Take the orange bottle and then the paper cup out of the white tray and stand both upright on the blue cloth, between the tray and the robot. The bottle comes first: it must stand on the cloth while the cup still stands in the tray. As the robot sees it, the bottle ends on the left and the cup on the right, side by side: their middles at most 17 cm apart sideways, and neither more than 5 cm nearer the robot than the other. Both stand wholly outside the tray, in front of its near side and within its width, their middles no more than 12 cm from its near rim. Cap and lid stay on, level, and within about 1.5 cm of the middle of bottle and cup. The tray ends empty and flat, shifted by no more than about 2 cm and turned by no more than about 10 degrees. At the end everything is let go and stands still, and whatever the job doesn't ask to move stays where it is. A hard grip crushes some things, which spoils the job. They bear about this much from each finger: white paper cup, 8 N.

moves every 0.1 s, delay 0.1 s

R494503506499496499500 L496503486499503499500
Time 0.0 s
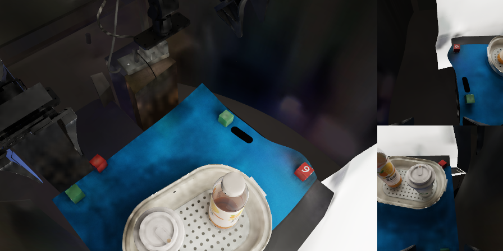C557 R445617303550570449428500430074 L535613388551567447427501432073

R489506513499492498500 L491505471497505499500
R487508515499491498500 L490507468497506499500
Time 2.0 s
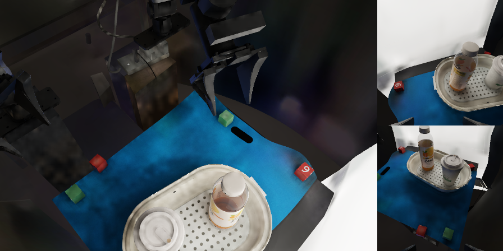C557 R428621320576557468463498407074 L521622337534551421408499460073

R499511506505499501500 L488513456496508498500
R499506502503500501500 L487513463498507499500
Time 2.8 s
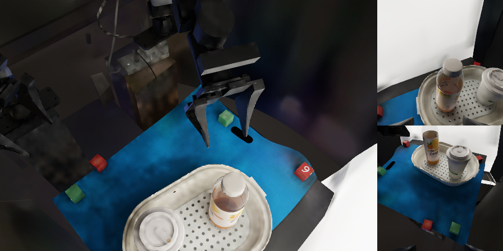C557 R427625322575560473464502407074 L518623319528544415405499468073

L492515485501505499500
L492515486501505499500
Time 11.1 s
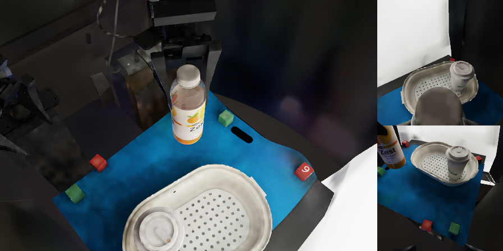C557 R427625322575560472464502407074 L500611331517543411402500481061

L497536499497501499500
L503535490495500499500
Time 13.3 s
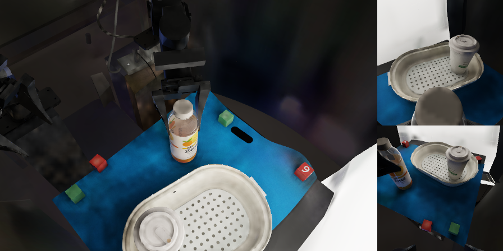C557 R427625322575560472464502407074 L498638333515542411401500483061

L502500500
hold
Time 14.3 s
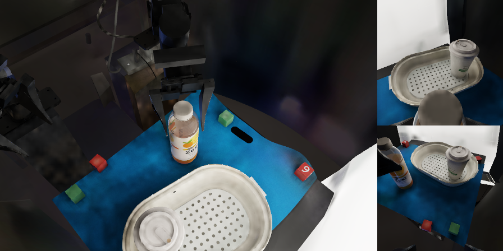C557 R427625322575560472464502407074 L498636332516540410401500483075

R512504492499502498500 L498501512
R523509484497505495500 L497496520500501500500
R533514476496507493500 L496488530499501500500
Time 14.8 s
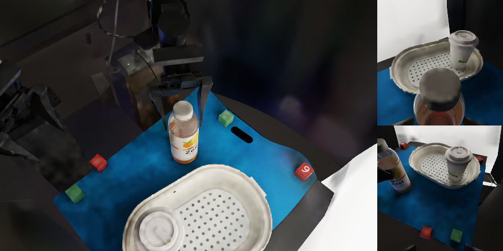C557 R433630320576558471462503408074 L497638339515542410401500483075

R536503465491511490500 L499465529497501500500
R537501464490512489500 L503468530502500501500
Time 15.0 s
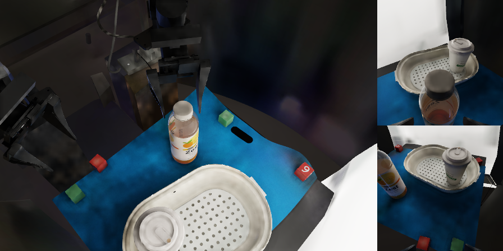C557 R439633317576556468459503409074 L496632343516537408401500483074

R536502467490511489500 L505472530506500501500
R537503468491511489500 L505469530508501502500
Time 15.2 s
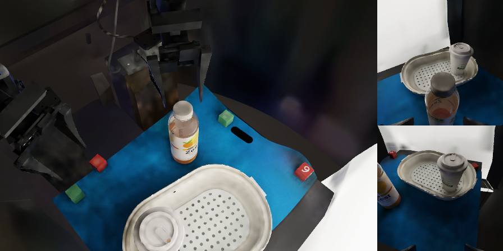C557 R444635313577553463455502411074 L497628347517537409402501481074

R537501467490511489500 L504462528508502502500
R536500468490510489500 L503460526507503502500
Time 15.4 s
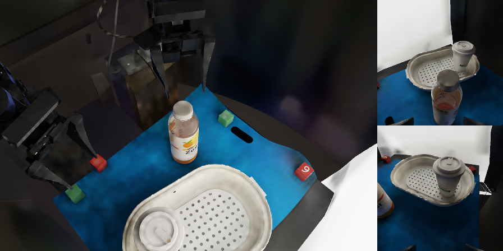C557 R449638309576549459451502413074 L499624351518540410402501480074

R536500469490510488500 L499471520506503502500
R536500470490510488500 L495486515505504502500
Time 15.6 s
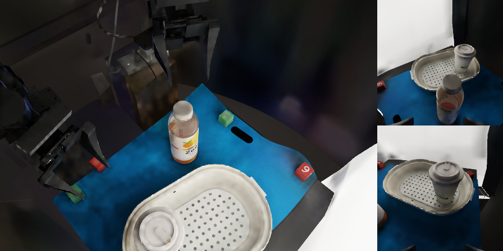C557 R455640305576546454448501415074 L501617353519541411402501480074

R535499473491509489500 L493498511505504503500
R525495480493507491500 L494499509504503502500
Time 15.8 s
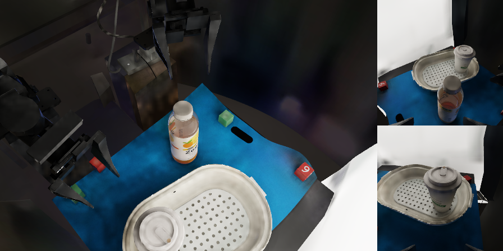C557 R460643301576542450445500417074 L500616355518543411402501481074

R521491482493506491500 L496494506502502502500
R520488483493506491500 L497492504
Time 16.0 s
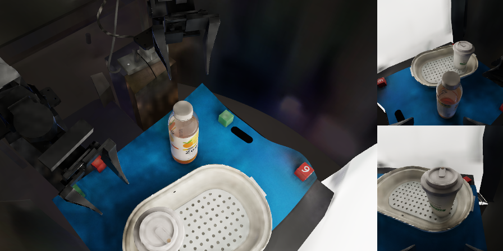C557 R463645299575540447442500419074 L500618356517545412402501481074

R522491485493505492500 L497489503
R521492487494504493500 L498488501
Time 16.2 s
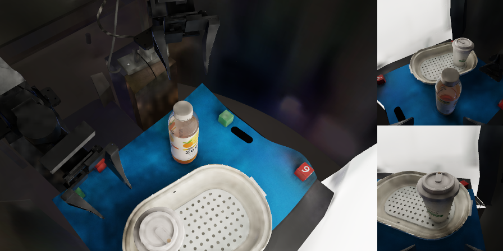C557 R465645297574537444440500420074 L499618356516547413402500482074

R519488487494503493500 L499491500
R518485487494503493500 L500495499
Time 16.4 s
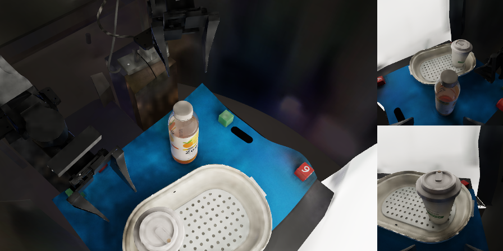C557 R467647296574536442438500421074 L499616357515546413401500483074

R518484488494502493500
R518486490495502494500
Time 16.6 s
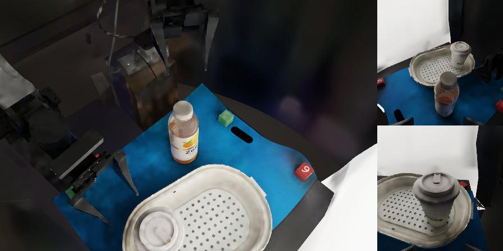C557 R468647294573534441437500422074 L499615356515545412401500483074

R517488491496501494500
R515489492496501495500
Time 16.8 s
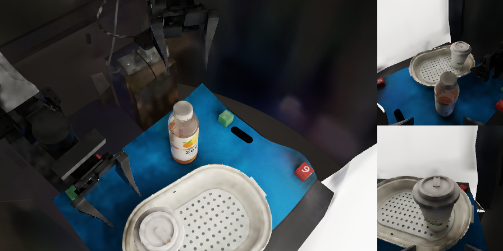C557 R470647293573532440436500423074 L499615357515545412401500483074

R513488494496501496500
R511487496497500496500
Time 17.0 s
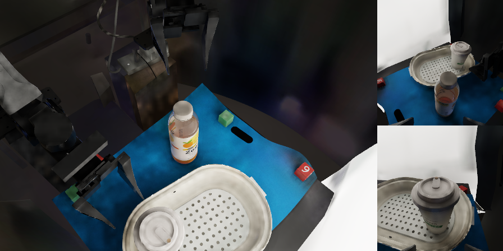C557 R470647293573531439436500423074 L499615357515545412401500483074

R511487497497500496500
R510488497497500497500
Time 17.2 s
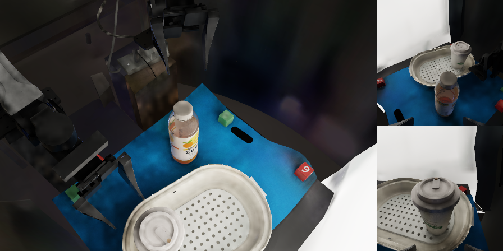C557 R471647292573531439435500424074 L499615357515545412401500483074

R510488497497500497500
R508490498498499497500
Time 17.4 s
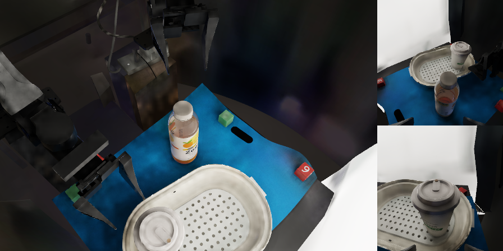C557 R471647292573530438435500424074 L499615357515545412401500483074

R505495499
hold
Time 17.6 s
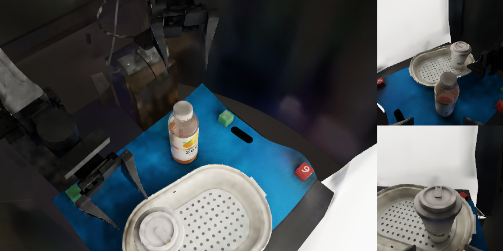C557 R473644292574527438436500424074 L499615357515545412401500483074

R500502500
hold
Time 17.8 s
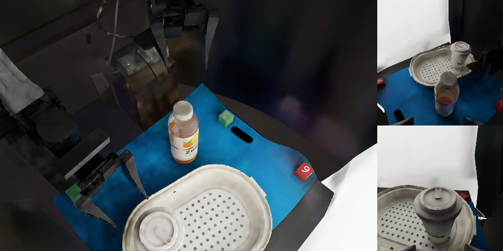C557 R473644292574526438436501424074 L499615357515545412401500483074

hold
hold
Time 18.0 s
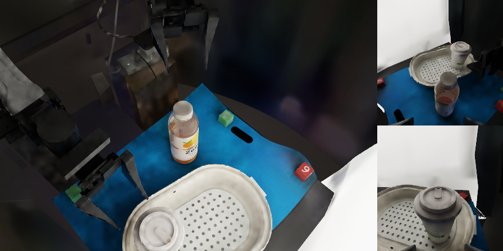C557 R473644292574527438436501424074 L499615356515545412401500483074

R510504493
R520508486501500501500
R525511481
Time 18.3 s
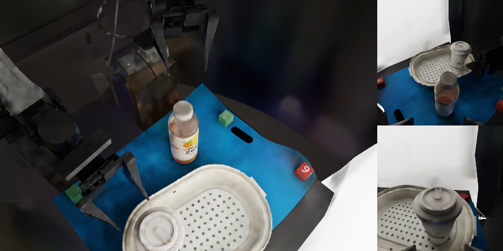C557 R475645290574527438436501424074 L499615356515545412401500483074

R523511483
R517509487501500501500
